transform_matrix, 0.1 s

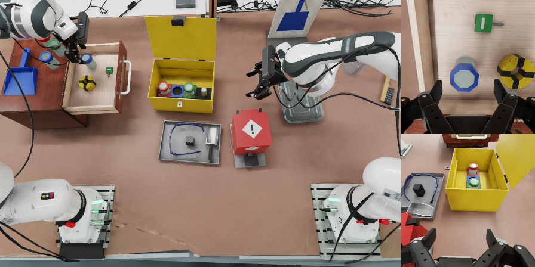R 455 -149 171, 7 70 -71, 99 -10 0, 88. L 603 533 209, -1 0 -100, -100 -5 1, 76. Camera -39 5 1038, 32 4 -95, -1 -100 -5
right matrix: 0.069 0.995 0.074 0.455 0.709 -0.102 0.698 -0.149 0.701 0.004 -0.713 0.171; gripper: 0.088
left matrix: 0.048 -0.999 -0.011 0.603 -0.999 -0.048 0.004 0.533 -0.005 0.011 -1.000 0.209; gripper: 0.076

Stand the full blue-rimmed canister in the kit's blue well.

right matrix: 0.069 0.995 0.074 0.455 0.709 -0.101 0.698 -0.149 0.702 0.004 -0.712 0.171
left matrix: 0.047 -0.999 0.000 0.614 -0.999 -0.047 -0.002 0.532 0.002 0.000 -1.000 0.190
